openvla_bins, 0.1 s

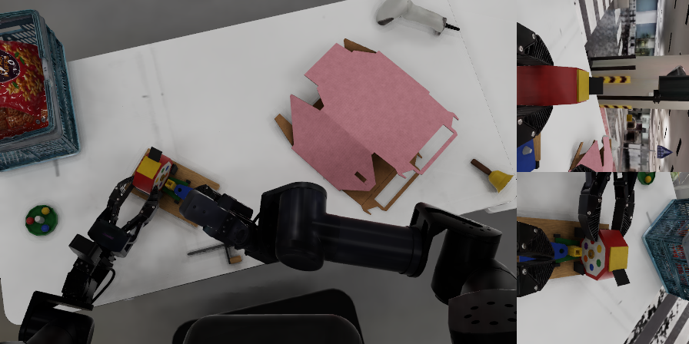R -126 53 1072, -52 -29 81, 51 -86 2, 0. L -248 32 1113, 46 -82 35, 89 45 -11, 44. Camera 1170, 0 -25 -97

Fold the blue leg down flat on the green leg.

128 128 128 128 128 128 0 128 127 127 128 128 129 80
